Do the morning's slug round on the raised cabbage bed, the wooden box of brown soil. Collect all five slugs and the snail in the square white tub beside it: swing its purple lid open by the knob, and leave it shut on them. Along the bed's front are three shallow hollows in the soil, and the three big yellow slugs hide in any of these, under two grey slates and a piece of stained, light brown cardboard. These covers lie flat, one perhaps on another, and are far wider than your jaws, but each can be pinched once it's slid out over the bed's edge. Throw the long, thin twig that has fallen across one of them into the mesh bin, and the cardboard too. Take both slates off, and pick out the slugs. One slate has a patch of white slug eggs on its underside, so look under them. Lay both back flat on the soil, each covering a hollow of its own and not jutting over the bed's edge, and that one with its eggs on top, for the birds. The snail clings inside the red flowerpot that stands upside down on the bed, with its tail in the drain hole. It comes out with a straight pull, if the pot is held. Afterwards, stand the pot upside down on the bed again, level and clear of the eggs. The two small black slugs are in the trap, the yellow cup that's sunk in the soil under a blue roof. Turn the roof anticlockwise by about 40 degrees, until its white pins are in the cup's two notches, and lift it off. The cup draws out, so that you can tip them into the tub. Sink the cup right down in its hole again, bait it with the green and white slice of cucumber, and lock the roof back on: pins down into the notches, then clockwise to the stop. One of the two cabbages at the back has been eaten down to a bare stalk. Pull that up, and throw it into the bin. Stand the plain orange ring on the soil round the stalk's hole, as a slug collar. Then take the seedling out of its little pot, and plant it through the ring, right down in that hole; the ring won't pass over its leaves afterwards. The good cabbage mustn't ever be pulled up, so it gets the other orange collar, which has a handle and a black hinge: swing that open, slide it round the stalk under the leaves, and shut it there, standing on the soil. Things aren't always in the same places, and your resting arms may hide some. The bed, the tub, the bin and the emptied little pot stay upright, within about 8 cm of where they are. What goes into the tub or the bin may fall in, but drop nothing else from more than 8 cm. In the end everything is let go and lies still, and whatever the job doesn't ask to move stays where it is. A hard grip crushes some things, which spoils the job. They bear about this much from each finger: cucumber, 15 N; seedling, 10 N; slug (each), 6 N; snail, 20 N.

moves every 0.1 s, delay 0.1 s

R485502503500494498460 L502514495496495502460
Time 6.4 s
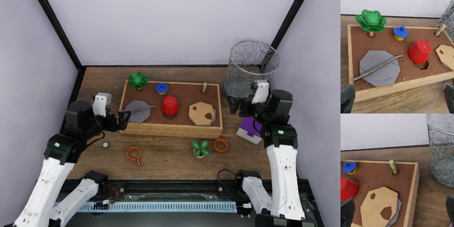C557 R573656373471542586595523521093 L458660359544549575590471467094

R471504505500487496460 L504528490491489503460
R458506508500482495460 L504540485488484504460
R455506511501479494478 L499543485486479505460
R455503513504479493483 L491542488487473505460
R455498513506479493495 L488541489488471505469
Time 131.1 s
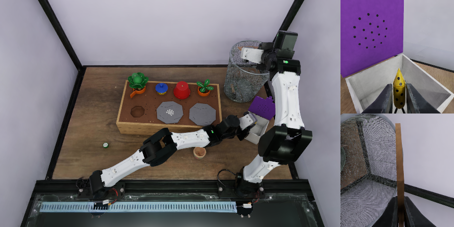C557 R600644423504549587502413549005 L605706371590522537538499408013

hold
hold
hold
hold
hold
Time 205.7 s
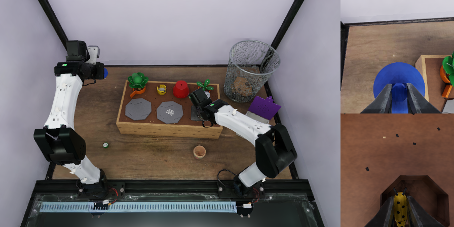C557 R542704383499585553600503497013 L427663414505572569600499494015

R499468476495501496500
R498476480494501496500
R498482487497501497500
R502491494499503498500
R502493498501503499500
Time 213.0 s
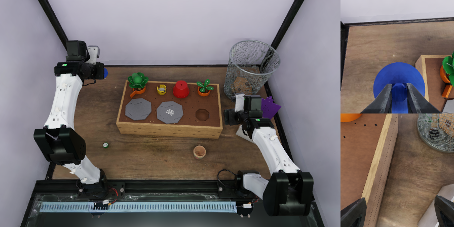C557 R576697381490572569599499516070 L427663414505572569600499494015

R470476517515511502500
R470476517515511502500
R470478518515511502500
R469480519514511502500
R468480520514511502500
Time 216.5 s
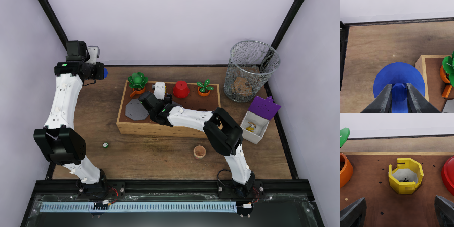C557 R492697407501545589600501499070 L427663414505572569600499494015

R505494506502505499500
R505495505502504499500
R505495505502504499500
R505496505502504499500
R505496504502504499500
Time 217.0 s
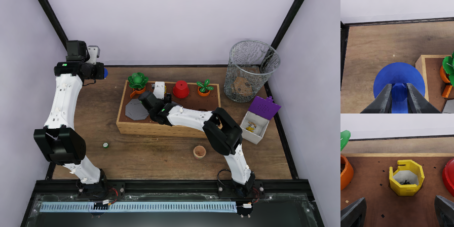C557 R492697408501545590600501498070 L427663414505572569600499494015

R504497503502504499500
R503499501
hold
hold
hold
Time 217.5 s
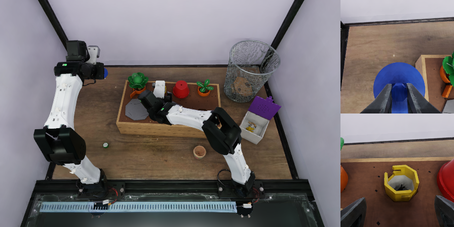C557 R494696409505543590600500494070 L427663414505572569600499494015

hold
hold
R501503510
R503507520
R503510527
R502512530
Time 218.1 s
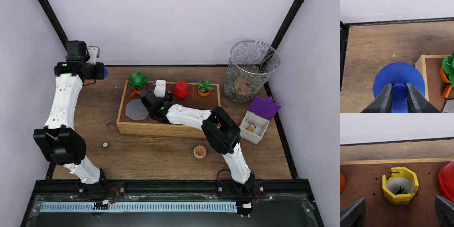C557 R495697411507543590600500492070 L427663414505572569600499494015

R497509524500496500500
R492505517500495501500
R490501510501494501500
R491501505501495501500
R491500503501495501500
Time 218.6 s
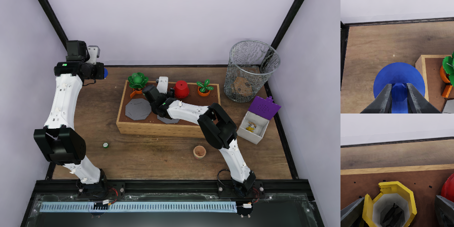C557 R497701419509543590599500490070 L427663414505572569600499494015

R492500502500495501500
R493500501500495500500
R493500501500496500500
R493500500500496500460
R493500500500496500460
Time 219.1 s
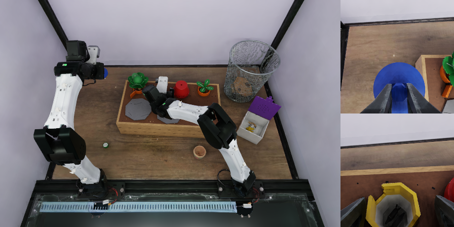C557 R497701420508543590600501491063 L427663414505572569600499494015

R494501501500496500460
R499502500499498499460
R499502500499499500460
R499502499499499500460
hold
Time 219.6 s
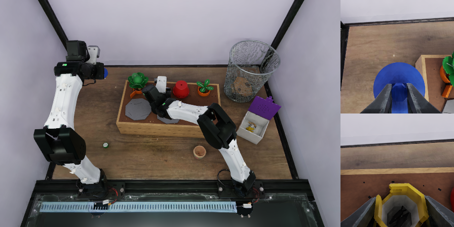C557 R495701420505543590600500494046 L427663414505572569600499494015

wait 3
R500494499
R500487499
R500479499
R500473499
R501464499
R502457500
R503445499503501502490
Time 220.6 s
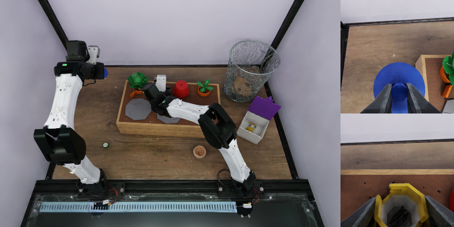C557 R495700420505545589600498495046 L427663414505572569600499494015

R504435498503501503490
R512435488505501507490
R519436477506501511490
R527445467507501515490
R529455463508501517490
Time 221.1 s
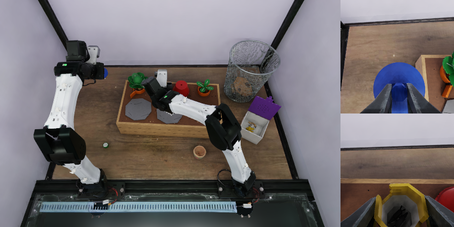C557 R498689417504546589600499496046 L427663414505572569600499494015

R528465464508501519490
R526471466508501520490
R527473469507500521490
R529473472507500522490
R532474475507500523490
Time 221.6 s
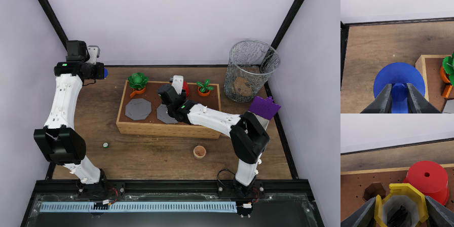C557 R511684403497544590599513497046 L427663414505572569600499494015

R536476480507500523490
R539480484507500523490
R540483487506500522490
R538485488506499522490
R537486488505498522490
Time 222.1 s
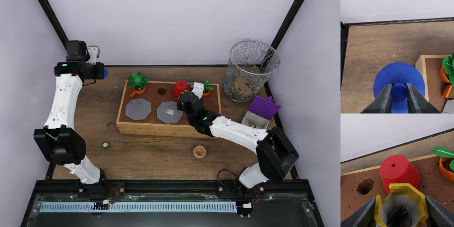C557 R526682395488540591595532498046 L427663414505572569600499494015

R537487489505498521490
R536488489505497521490
R535489489505497520490
R535491489504496520490
R534491489504495519490
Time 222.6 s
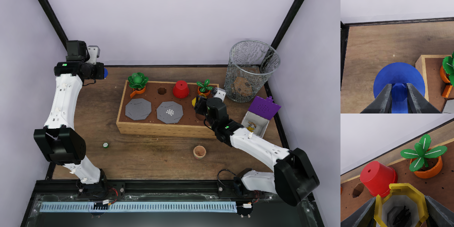C557 R544683391481536591587550498046 L427663414505572569600499494015

R533492489504495519490
R532494488504494519490
R530495487504493518490
R530496487504492518490
R528496487504491518490
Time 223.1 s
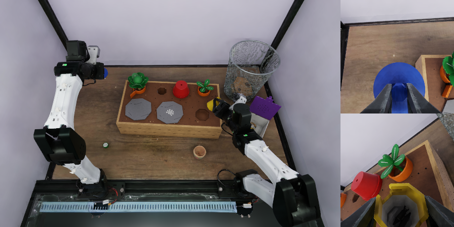C557 R563685387476532592575566497046 L427663414505572569600499494015

R527498487503490517490
R525499487503489517490
R524499487503489517490
R523500487503488516490
R523503487502487516490
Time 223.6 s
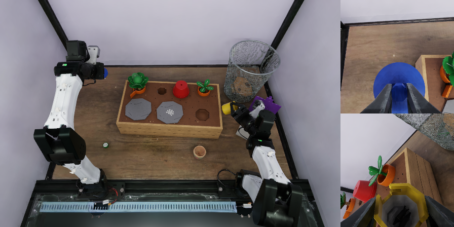C557 R580689384469527591561579497046 L427663414505572569600499494015

R523504487502487516490
R510500489503488511490
R507499489503488510490
R506497490504489508490
R512499491503491508490
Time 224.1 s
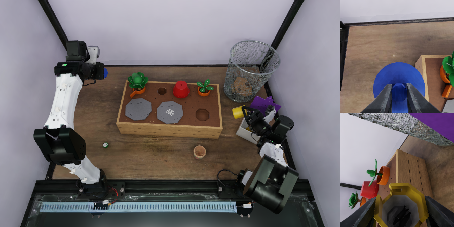C557 R591693380460523589546589498046 L427663414505572569600499494015

R510497494503493505490
R506492497504493503490
R505489498505493501490
R508491498504494502490
R508494498503495502490
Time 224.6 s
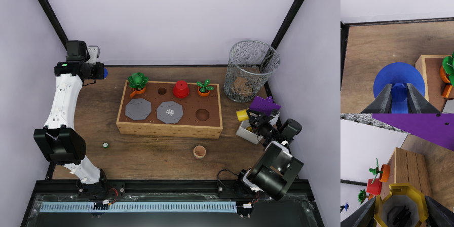C557 R597695378455520587538592499046 L427663414505572569600499494015

R505496498502495502490
R504496498502495502490
R505496497502495502490
R506496497502496502490
R503496498502496502490
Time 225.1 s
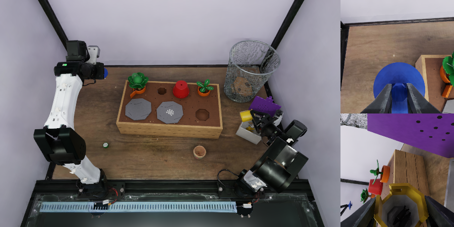C557 R600696378453518586535594500046 L427663414505572569600499494015

R499495498502496501490
R497494499501496501490
R497493499502497500490
R498493500502497500490
R498493500502497500490
